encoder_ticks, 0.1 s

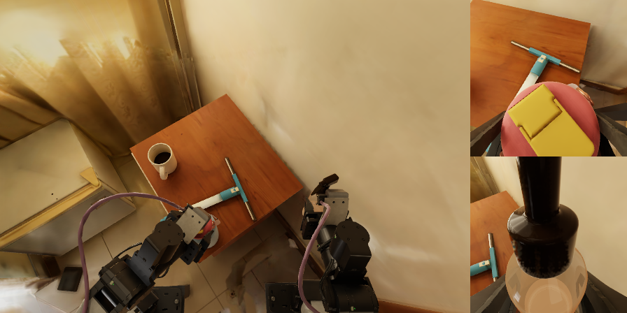R joints -3 32 45 -43 -1 0, 231 -238 269, 87 -2 -50, -3 -100 0, 48. L joints -42 45 47 -45 -1 -1, 190 62 221, 55 -47 -69, -65 -76 0, 70. Camera 78 -18 927, 39 -2 -92, -3 -100 2
2019,2415,2563,1557,2040,2043,48,1566,2565,2578,1539,2037,2032,70

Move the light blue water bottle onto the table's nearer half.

2019,2415,2563,1557,2040,2043,5,1571,2556,2571,1549,2035,2033,89
